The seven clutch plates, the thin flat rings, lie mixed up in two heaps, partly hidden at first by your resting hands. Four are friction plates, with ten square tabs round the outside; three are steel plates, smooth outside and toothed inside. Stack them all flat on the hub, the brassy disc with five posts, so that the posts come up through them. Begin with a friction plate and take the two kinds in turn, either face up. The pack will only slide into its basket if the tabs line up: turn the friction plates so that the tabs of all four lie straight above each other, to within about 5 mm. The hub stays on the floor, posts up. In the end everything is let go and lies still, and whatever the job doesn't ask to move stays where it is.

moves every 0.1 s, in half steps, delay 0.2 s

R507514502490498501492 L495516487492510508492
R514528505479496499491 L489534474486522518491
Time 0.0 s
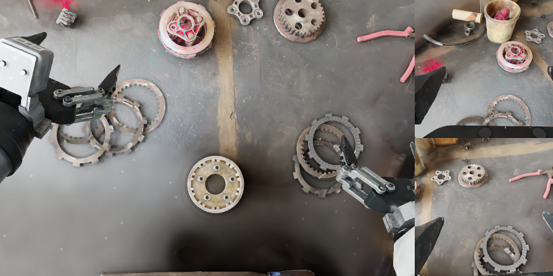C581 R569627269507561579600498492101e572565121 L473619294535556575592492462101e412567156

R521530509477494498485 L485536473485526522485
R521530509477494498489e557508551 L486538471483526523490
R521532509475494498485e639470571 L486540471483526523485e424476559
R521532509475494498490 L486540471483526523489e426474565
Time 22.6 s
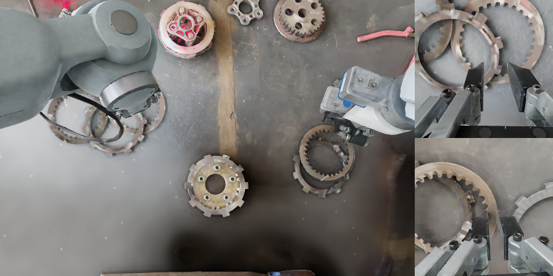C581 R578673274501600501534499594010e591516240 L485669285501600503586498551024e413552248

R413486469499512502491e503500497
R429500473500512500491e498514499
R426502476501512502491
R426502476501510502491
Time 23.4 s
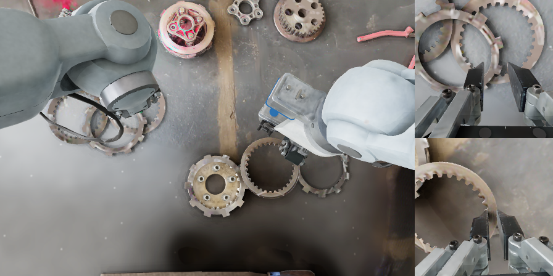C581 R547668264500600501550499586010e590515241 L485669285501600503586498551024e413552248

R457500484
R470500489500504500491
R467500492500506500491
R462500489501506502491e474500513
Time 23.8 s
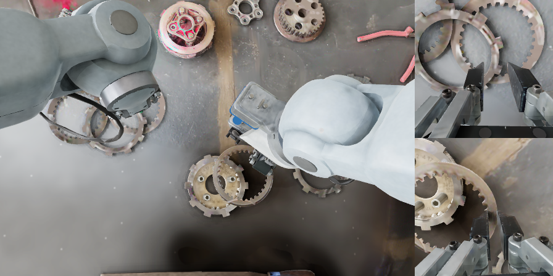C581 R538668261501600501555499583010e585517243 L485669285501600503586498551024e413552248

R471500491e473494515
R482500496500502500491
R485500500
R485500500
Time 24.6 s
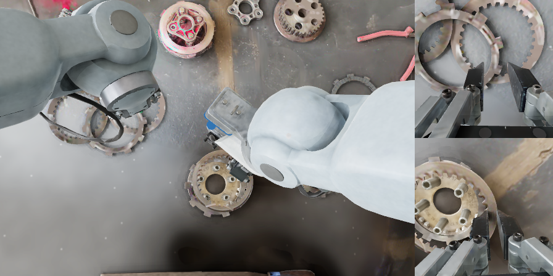C581 R528669258499600500559500580010e580518245 L485669285501600503586498551024e413552248

R501498504
R501498504
hold
R501498504
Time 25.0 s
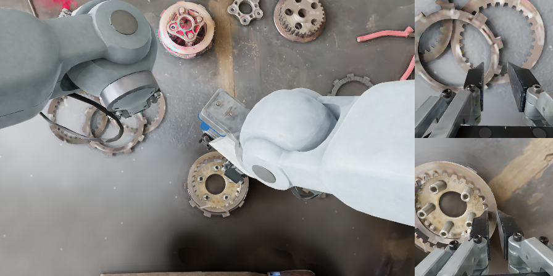C581 R527669258500600500560500580010e579517245 L485669285501600503586498551024e413552248

R501498504
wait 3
R500506494
R500512485
R498518486 L501510502
R499520490 L501518502
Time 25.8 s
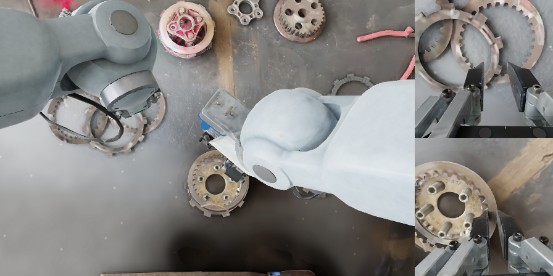C581 R527669258500600501560499580010e579518245 L485669285501600503586498551024e414552248

R499516498 L498522501
R499514498 L498520499
R499512498 L498518501
R499512498 L500516500
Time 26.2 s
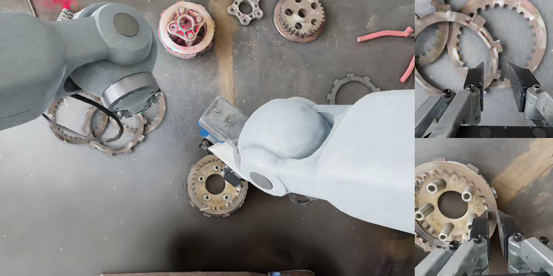C581 R527672257500600501560500580010e578520245 L485673285501600503586498551024e415553248

R500512500 L500516500
R499510498 L500514500
R499506498 L499508498
R499504498
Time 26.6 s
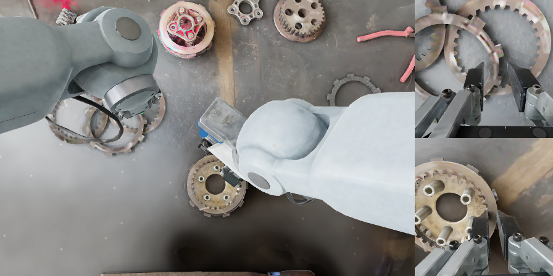C581 R527674257500600501560500580010e577521245 L485675286501600503586498551024e416554248

hold
hold
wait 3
R500500500500500500517 L500500500502498499476
R500500500500500500517 L502500499502498499476
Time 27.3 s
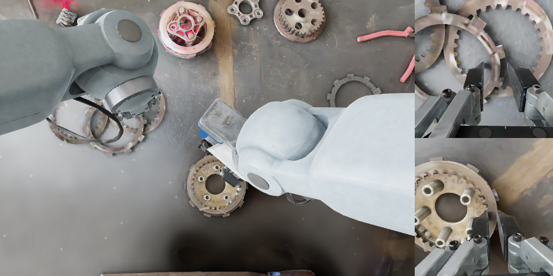C581 R527674256500600501560500580010e577522245 L485676286501600503586498551024e417554248

R500478500500500500514 L500500500500500500485
R500456500 L499500502500500500492
R524450512500508500500 L499490502501500502492
R545454523500514500500 L499478502501500502492
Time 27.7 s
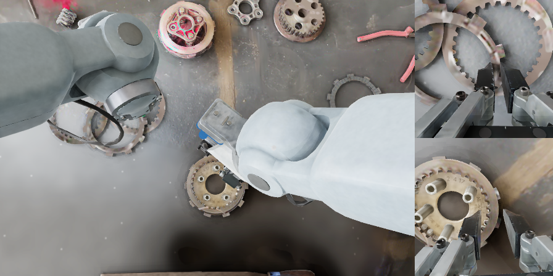C581 R528671256500600500559500580025e579519245 L486676285501600503586497551009e416554248

R561458529500518500500 L501470502
R539468521500512500500 L502478501
R540488518500512500500 L523474486499508498492
R547502521500514500500e512488497 L544464470499514498492
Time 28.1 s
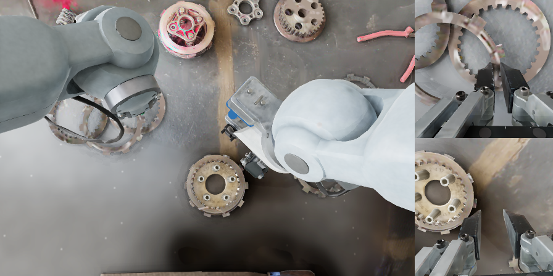C581 R537663261500600500567500574025e586513244 L485672285500600503586498551009e415553248

R564508531502518499500e514488496 L556458463499520498492
R548504525502512499500 L542470472499514498492
R549504522499512498500 L542470472499514498492
R554506525500516500500 L543466466500518500492
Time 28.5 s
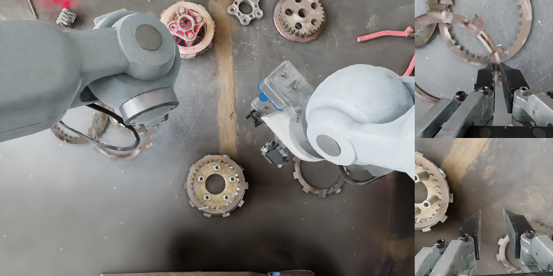C581 R545664265500600500573500568025e589511243 L493665279501600503591498542009e416552250

R566508532501518498500 L558458460501522498492e518504506
R548508518499514498500e504496499 L542470470499516498492e513502503
R546508519500514500500 L540490471499516498492
R561508527502516499500 L543504468500520500492
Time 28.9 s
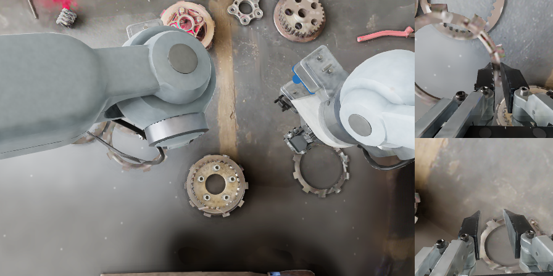C581 R554666269500600500580500560025e591511241 L501659273502600502595498531009e419552251

R573508533501518498500 L548510463498520499492
R572510529499520498500 L543510466498520501492
R570510531500520500500 L542512470500522500492
R570508531502520499500 L545510466500522500492
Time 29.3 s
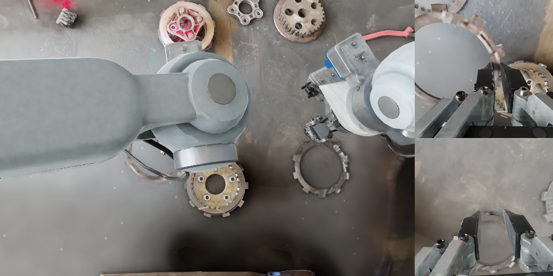C581 R566668275500600500587500550025e593512240 L511661266502600501599498516009e426554251

R570508531501520498500e499510498 L543510466500520500492
R570510529500520500500e496514499 L545510466500522500492
R571510533501518498500 L543510468500520500492
R573508533501520498500 L543510468499520498492
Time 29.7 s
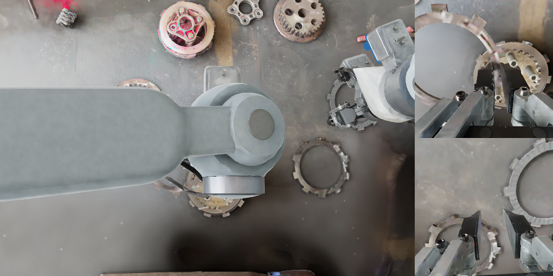C581 R577669280499600500592501539025e594515238 L518663259503600501600497502009e433556252

R570508529500520500500 L541512469499522498492
R568508530502518499500 L539510469500520500492
R545504521501512498500 L526506481500512500492
R535504516499510498500 L521504486500508500492
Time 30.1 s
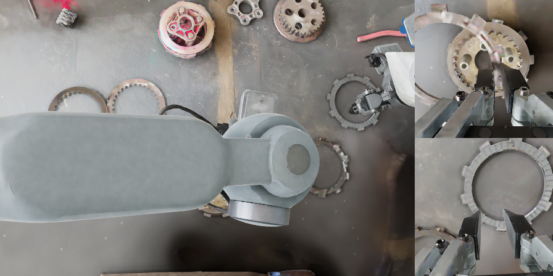C581 R591671287500600501596500526025e593520237 L528665252504600500599496487009e441557251

R529504515500510500500 L518506489500510500492
R531504517502510499500e485516504 L523504484500510500492
R526502514502508499500e485512504 L518504489500508500492
R525502510 L514504490500506500492
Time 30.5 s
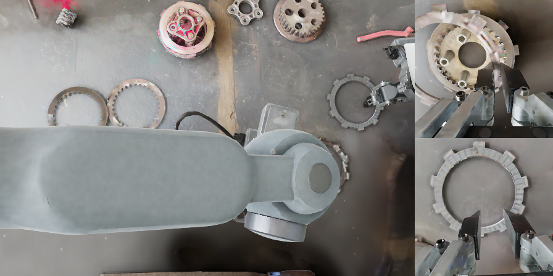C581 R595672289500600501598500520025e592523237 L531665250504600500598496482009e445558251

R522502507500504500500 L511504493500506500492
R516502506500504500500 L511502493
R517502508499504498500 L511502493500504500492
R514502507500504500500 L511502493500506500492
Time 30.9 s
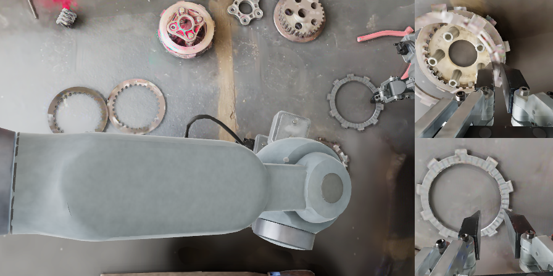C581 R600673291500600501598500518025e590526237 L533666248503600499597497478009e448558251

R514502505500504500500 L509502494
R511500501 L505500497
R504500501
hold
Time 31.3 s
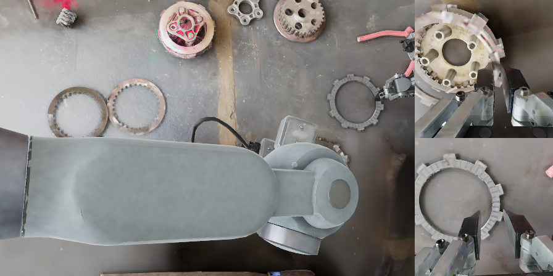C581 R602673292501600501599499516025e590527236 L534666247503600499597497476009e449558251

hold
hold
L502508499
L502514499
L499518498
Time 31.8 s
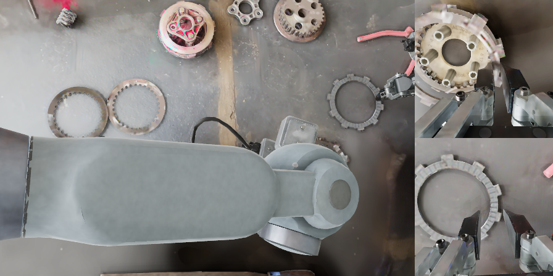C581 R602673292501600501599499516025e589528236 L535667247503600499597497475009e449558250

L499518498499500498492
L499516498
L497516497
L496512499
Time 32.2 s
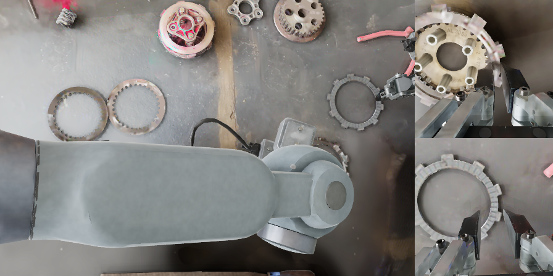C581 R602673292500600501599499516025e589528236 L535670247505600499597495475009e450559250

L499506498
hold
hold
hold
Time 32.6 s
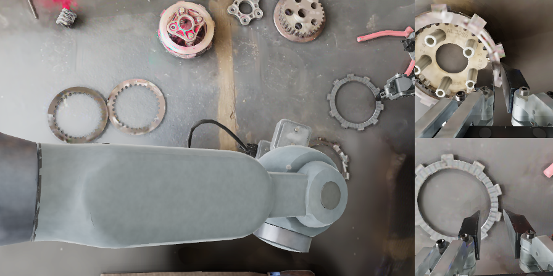C581 R602673292500600501599499516025e589528236 L535671247504600499597496476009e450559249

hold
L499502498498500501517
L499502498498500501517
L500500500500500500514
hold
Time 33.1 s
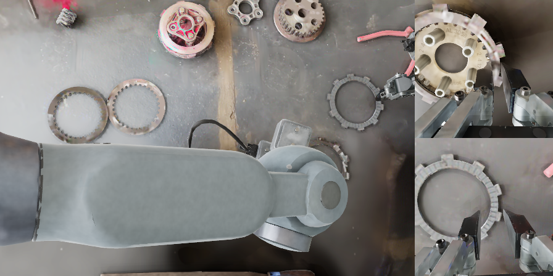C581 R602673292500600501599499516025e589528236 L535671247504600499597496475021e450559249

hold
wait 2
L500482500
L500462500
L464444520499498498500
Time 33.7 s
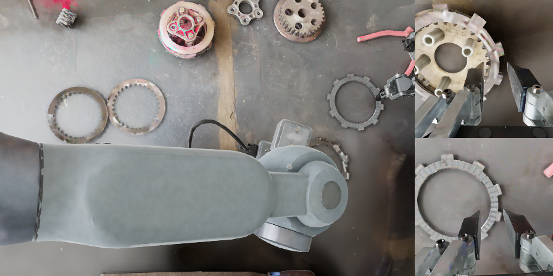C581 R602673292500600501599499516025e589528236 L535669246504600499597496475024e447558250

L427436538501496498500
L403434548502494501500
L416430536
L430460533501498498500
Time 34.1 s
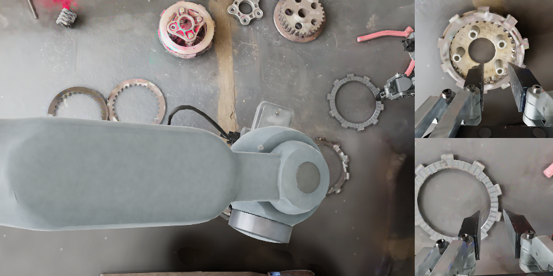C581 R602673292500600501599499516025e589528236 L520658253503600499598496479025e434553254

L434494532
L434512525500498500500
L457510515
L457510517501498502500
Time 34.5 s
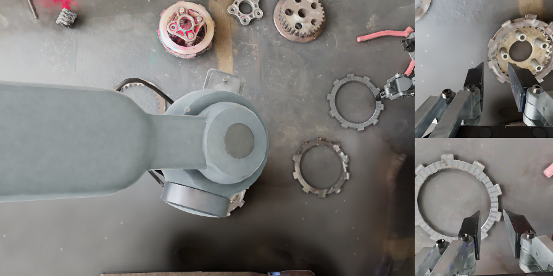C581 R602673292500600501599499516025e589528236 L508656258504600500598496480025e422549255

L450512521500498500500
L427516529
L455510516e467498486
L457510515501498502500e469498485
